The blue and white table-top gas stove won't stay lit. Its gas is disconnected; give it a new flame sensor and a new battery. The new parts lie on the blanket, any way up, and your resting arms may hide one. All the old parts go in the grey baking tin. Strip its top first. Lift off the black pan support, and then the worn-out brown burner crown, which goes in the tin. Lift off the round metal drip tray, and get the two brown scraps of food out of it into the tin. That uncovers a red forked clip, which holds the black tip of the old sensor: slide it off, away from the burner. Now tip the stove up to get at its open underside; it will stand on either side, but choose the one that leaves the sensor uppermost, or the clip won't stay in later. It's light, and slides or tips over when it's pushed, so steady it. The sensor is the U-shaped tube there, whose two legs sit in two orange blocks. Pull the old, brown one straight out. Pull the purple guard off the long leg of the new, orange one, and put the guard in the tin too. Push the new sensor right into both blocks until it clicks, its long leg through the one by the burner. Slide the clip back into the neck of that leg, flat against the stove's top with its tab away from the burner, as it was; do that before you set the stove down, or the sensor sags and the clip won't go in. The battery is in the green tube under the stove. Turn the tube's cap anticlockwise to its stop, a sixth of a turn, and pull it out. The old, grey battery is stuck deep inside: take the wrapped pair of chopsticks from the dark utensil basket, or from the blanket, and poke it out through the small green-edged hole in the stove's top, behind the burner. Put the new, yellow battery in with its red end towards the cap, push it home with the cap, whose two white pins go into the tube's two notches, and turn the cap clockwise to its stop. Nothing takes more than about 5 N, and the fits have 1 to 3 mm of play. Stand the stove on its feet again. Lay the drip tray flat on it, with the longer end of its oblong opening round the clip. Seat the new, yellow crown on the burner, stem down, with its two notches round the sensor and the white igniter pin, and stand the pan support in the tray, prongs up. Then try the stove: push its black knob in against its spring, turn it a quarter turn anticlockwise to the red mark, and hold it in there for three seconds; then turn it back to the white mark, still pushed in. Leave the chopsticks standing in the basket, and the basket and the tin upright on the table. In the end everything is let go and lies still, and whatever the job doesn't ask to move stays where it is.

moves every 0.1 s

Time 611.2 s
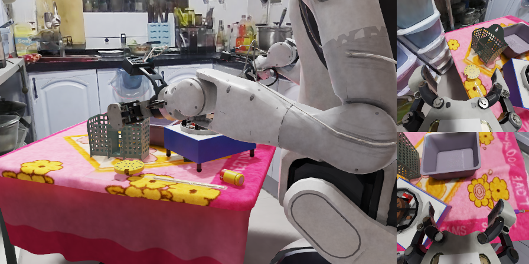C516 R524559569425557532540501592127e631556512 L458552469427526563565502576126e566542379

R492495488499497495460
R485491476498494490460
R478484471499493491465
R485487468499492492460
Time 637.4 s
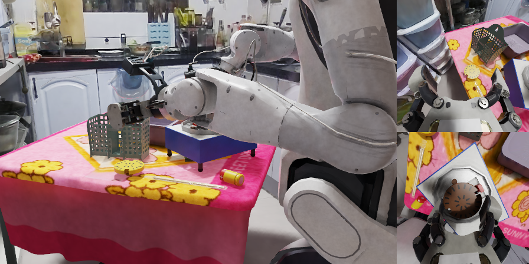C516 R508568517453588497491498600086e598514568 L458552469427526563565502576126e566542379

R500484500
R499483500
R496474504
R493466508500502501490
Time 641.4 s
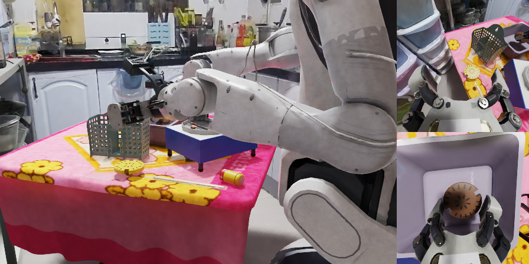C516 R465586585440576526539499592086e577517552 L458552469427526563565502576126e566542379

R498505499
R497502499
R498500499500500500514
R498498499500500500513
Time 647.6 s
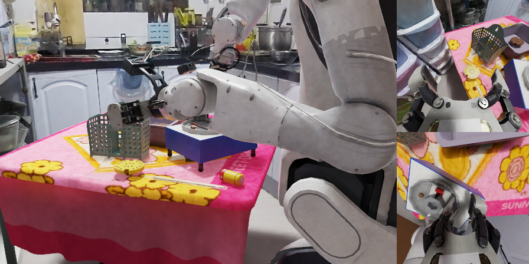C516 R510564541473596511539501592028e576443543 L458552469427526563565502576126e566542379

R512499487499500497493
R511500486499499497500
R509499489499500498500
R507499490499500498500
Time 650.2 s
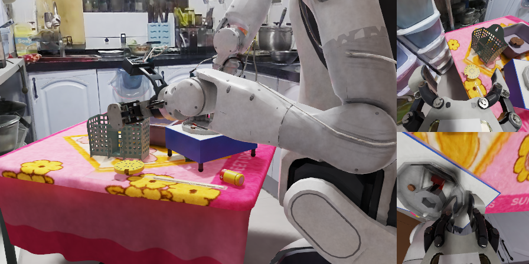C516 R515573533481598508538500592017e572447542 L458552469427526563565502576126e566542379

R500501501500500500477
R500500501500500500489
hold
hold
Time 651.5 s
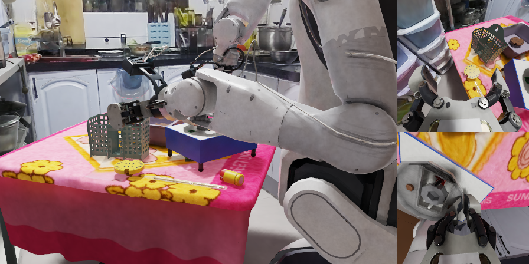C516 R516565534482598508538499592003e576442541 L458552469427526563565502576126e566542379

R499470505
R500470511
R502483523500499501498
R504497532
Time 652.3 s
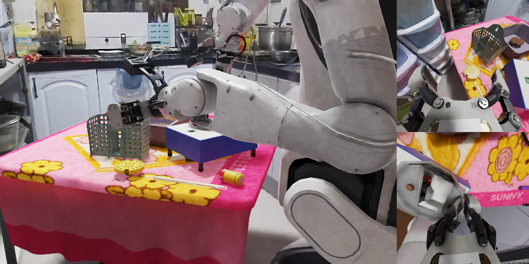C516 R519557551481598508536500593003e584438545 L458552469427526563565502576126e566542379

R506504538
R503503523500500500498
R503503523
R504504529500499500498
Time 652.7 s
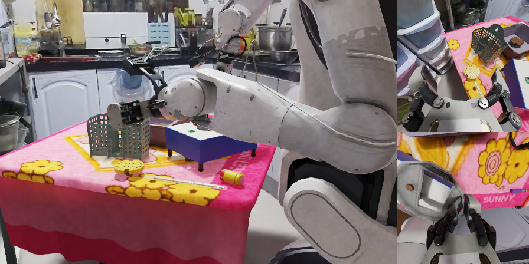C516 R521559562481598507535500594003e585439549 L458552469427526563565502576126e566542379

R506504538
R503502522500500501498
R503502523
R504504529500499500498
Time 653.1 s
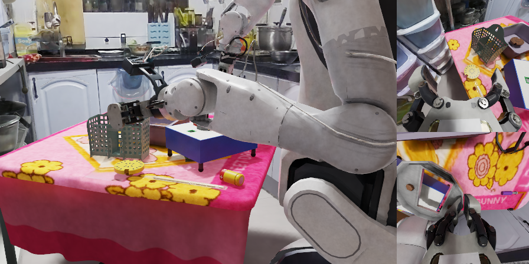C516 R523560574481598507534500594003e587442553 L458552469427526563565502576126e566542379

R506504538
R503503523
R502504523501499500498
R503506528
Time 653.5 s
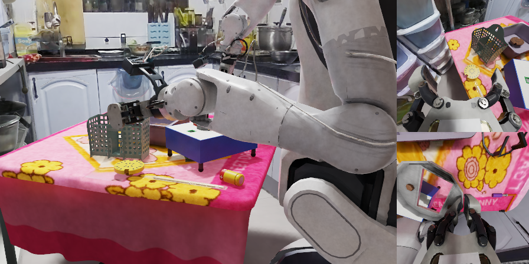C516 R524562585481598507532499595003e587446556 L458552469427526563565502576126e566542379

R506507536
R505515532500500501498
R504522529500499500498
R504521522
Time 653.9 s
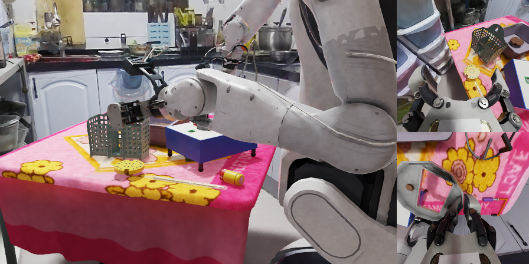C516 R527568597481598507531499595003e587453561 L458552469427526563565502576126e566542379

R502524516
R501530513500499501498
R502535512
R502534510500499500498
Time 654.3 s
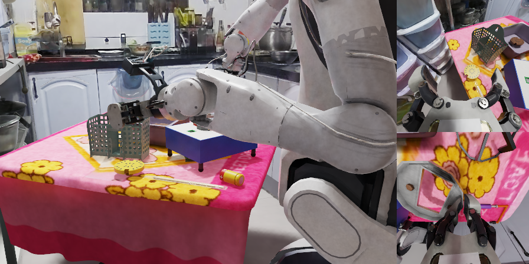C516 R528580603481598507530499595003e584463564 L458552469427526563565502576126e566542379

R501531507
R500526504
R499519503
R498515501
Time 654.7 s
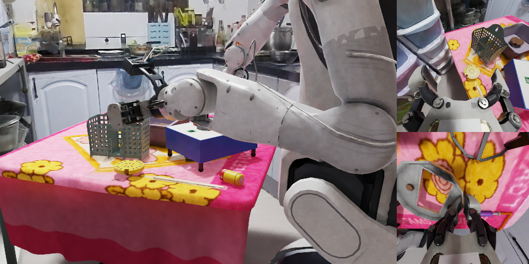C516 R529590605481598507529499596003e582471565 L458552469427526563565502576126e566542379

R497513500
R497512499
R497509499
R497507499
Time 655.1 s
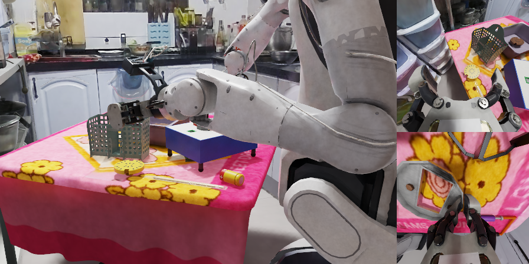C516 R529594605481598507530499596003e581475565 L458552469427526563565502576126e566542379

R496506499
R496506498
R496506498
R496505498
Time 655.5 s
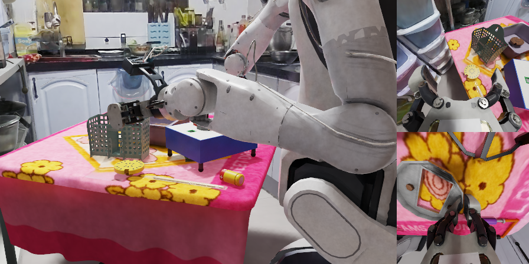C516 R529597605481598507530499596003e581477565 L458552469427526563565502576126e566542379

R496502499500499500520
R496500498499499501520
R496500498499500501515
R498500499
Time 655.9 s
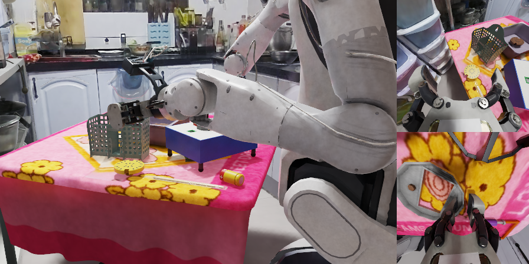C516 R528597605481598506529500596021e581477565 L458552469427526563565502576126e566542379

R498500499
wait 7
R503483498
R506466497
R498468489502502502500
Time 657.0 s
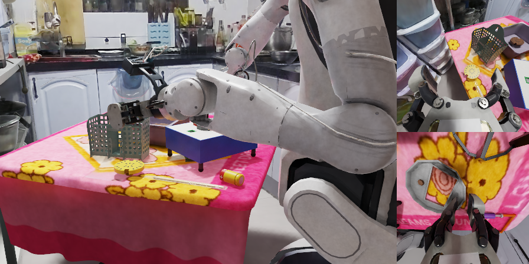C516 R529589603480598507530500595021e582471565 L458552469427526563565502576126e566542379

R492480479502505503500
R487495468501505503500
R483502467501505503500
R484505468501504503500
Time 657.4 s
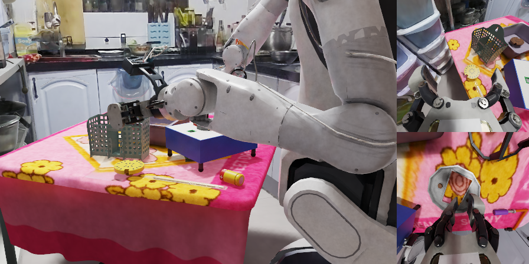C516 R523587593476597511539499592021e581465562 L458552469427526563565502576126e566542379

R489503480501502502500
R492502483500502502505
R491502484501503502505
R492503483500502501500
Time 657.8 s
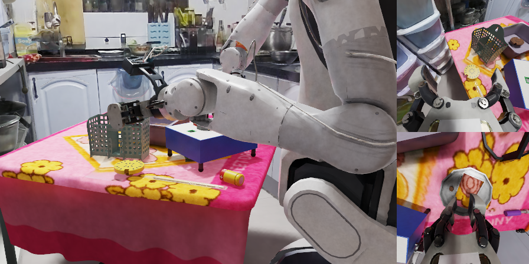C516 R519588586474596514543499590025e579464561 L458552469427526563565502576126e566542379

R493502486500501501500
R495502490500501501500
R496502491500501501500
R497502492
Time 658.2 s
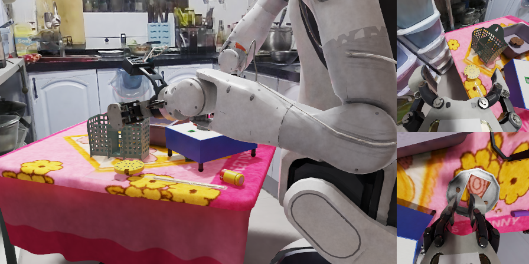C516 R517589583473595514545499590025e578465560 L458552469427526563565502576126e566542379

R497502492500501501500
R496501493
R497501492501501500500
R498501494
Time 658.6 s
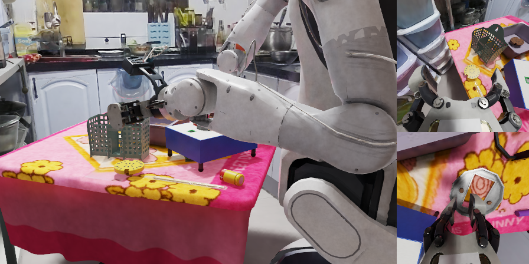C516 R516589580473595516546498589025e577465559 L458552469427526563565502576126e566542379

R499501496
hold
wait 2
R498507501
R496512502499500501500
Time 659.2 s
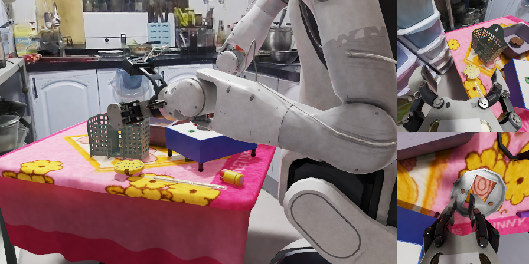C516 R515591580473595516546499589025e576466559 L458552469427526563565502576126e566542379

R497513501
R498507501
R499506501
R498506501
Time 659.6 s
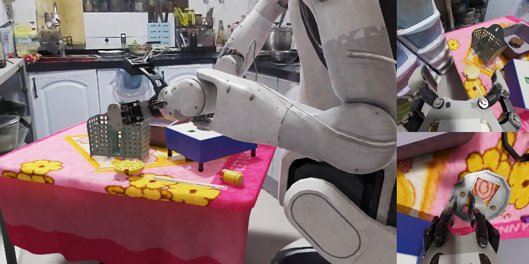C516 R515594581472595515546500589025e575469559 L458552469427526563565502576126e566542379

R498507501
R497507501
R498507501
R498506500
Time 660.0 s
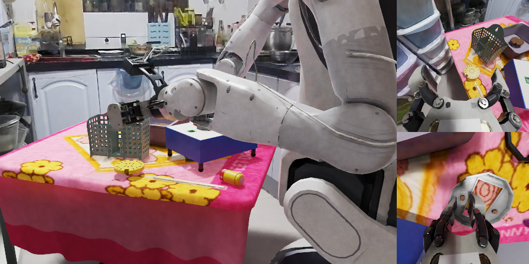C516 R514597581472595515546499589025e574472559 L458552469427526563565502576126e566542379

R499504500
R499501499500499500474
R500501499499500500474
R501501499500500500486
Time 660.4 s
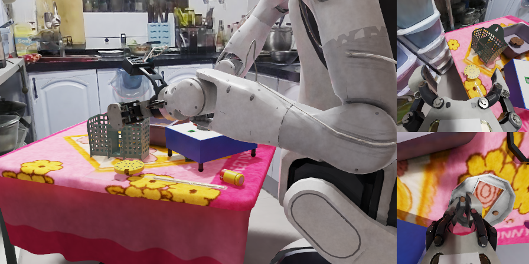C516 R513598581472595515546500589010e574473559 L458552469427526563565502576126e566542379

R501500500500500500491
R501500500500500500491
R501500500500500500491
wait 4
R501493500
R501486500
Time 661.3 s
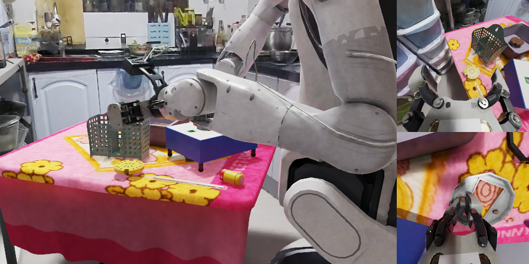C516 R514596581472595515546500589010e575471559 L458552469427526563565502576126e566542379

R495470501500499501491
R492458502499499502491
R479450502499498505491
R470450501499496508491
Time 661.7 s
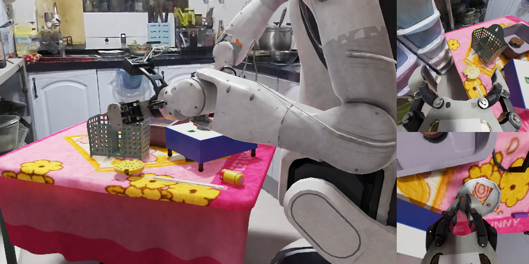C516 R508580581467594512544503590010e578461558 L458552469427526563565502576126e566542379

R465462500500496508491
R467474501502498506491
R468481498502499504491
R466488498503499504491
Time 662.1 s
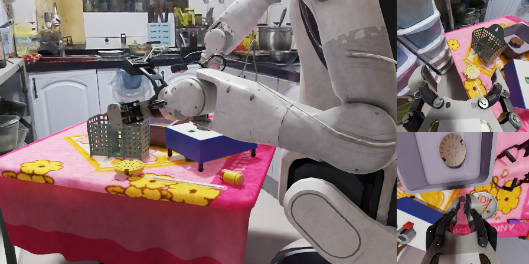C516 R495569581459590514541505591010e576459556 L458552469427526563565502576126e566542379

R463494499504499504491
R463497497504500503491
R474498498503500502491
R473502497503499503491
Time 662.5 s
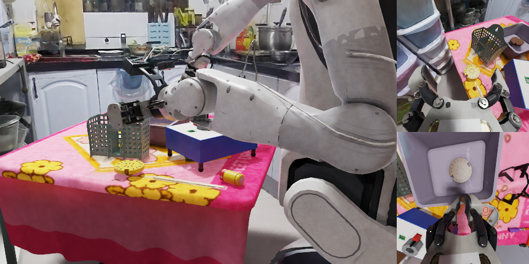C516 R482568581456588518540502591010e570464552 L458552469427526563565502576126e566542379

R468505498504499504491
R465506495504499504491
R473517495503500504491
R480527494502500505491
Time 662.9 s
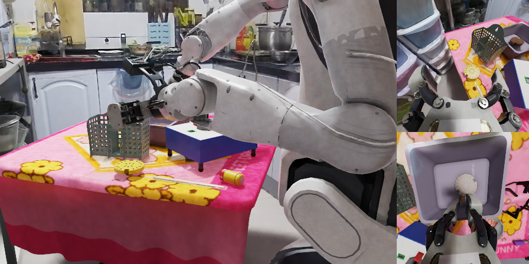C516 R470572579450584522540499592010e564474548 L458552469427526563565502576126e566542379

R487530493501499504491
R490521494
R494517496501500501491
R496515498
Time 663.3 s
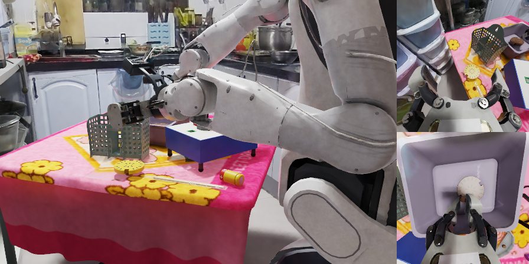C516 R467581578447582523540499592010e562483546 L458552469427526563565502576126e566542379

R498515498
R498512499500499501491
R499510499
R500508499
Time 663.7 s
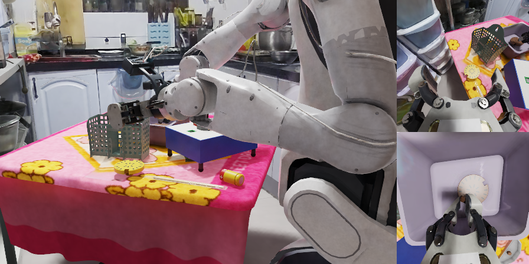C516 R467586577447581523539500592010e561488545 L458552469427526563565502576126e566542379

R499507500
R498507499
R499507499
R499505499
